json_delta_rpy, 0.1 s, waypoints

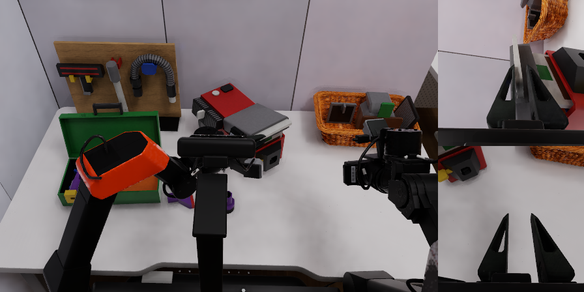R 200 -311 212, 81 12 -57, 15 -99 0, 23. L 335 -104 162, 58 -81 -3, -16 -8 -98, 12. Camera -385 -19 859, 70 2 -71, 3 -100 0

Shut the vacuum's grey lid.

{"right": {"position": {"x": 0.0, "y": 0.1, "z": 0.0}, "rotation": {"roll": 0.1, "pitch": -0.1, "yaw": 0.4}, "grip": 0.26}, "left": {"position": {"x": -0.3, "y": -1.6, "z": -35.1}, "rotation": {"roll": 6.9, "pitch": -7.4, "yaw": -0.5}, "grip": 0.12}}
